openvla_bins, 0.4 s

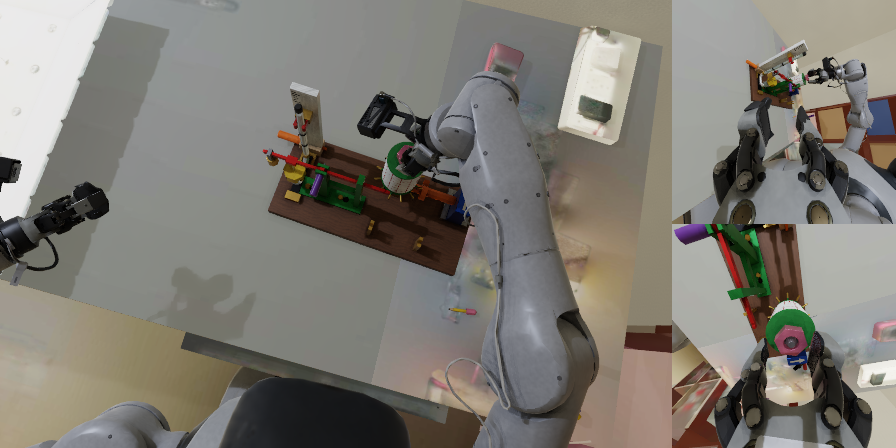R 136 -125 837, -23 7 97, 50 -84 18, 55. L -395 -43 754, 80 -48 35, 44 7 -90, 32. Camera 1031, 0 -21 -98

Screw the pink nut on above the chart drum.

129 128 128 128 125 114 70 128 128 128 128 128 128 68
